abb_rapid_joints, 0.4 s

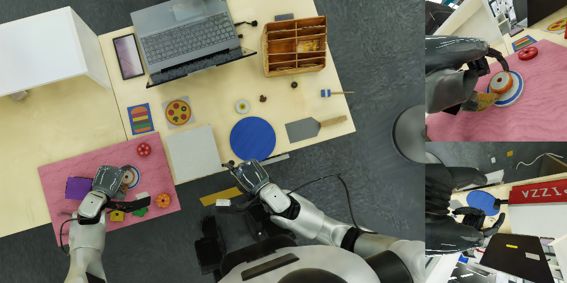R joints -5 0 44 -96 74 15 29, 279 -5 97, 18 30 -94, 94 22 25, 70, tips 23 94 133, 19 170 137, 2 107 74, -20 110 78, -39 109 74. L joints -46 40 -70 -52 -32 8 -23, 399 346 23, -2 -5 -100, -92 39 0, 58, tips 55 -101 121, 63 -165 128, 28 -105 68, 7 -114 72, -12 -119 68. Camera 348 44 1263, 6 -2 -100, -34 -94 0
T_ROB_R: MoveAbsJ [-5.0,0.3,43.6,-96.3,74.4,14.6,29.3], vmax, fine, tool0;
T_ROB_R: g_MoveTo 69.8;
T_ROB_R: Set_thumb [23.3,94.4,132.6];
T_ROB_R: Set_index [18.8,170.2,137.0];
T_ROB_R: Set_middle [2.0,107.1,74.2];
T_ROB_R: Set_ring [-19.5,110.1,77.7];
T_ROB_R: Set_little [-39.5,108.7,74.3];
T_ROB_L: MoveAbsJ [-46.4,40.2,-70.2,-51.7,-31.8,8.5,-23.0], vmax, fine, tool0;
T_ROB_L: g_MoveTo 57.6;
T_ROB_L: Set_thumb [55.2,-100.9,121.0];
T_ROB_L: Set_index [63.4,-165.3,128.5];
T_ROB_L: Set_middle [28.4,-105.1,67.5];
T_ROB_L: Set_ring [7.3,-114.2,72.0];
T_ROB_L: Set_little [-12.4,-119.3,68.1];

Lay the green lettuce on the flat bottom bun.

T_ROB_R: g_MoveTo 73.1;
T_ROB_R: Set_thumb [23.4,94.8,132.4];
T_ROB_R: Set_index [18.8,169.9,137.0];
T_ROB_L: MoveAbsJ [-47.0,45.8,-69.7,-62.4,-30.9,4.0,-19.0], vmax, fine, tool0;
T_ROB_L: g_MoveTo 63.6;
T_ROB_L: Set_thumb [55.2,-101.1,120.9];
T_ROB_L: Set_index [63.3,-165.0,128.5];
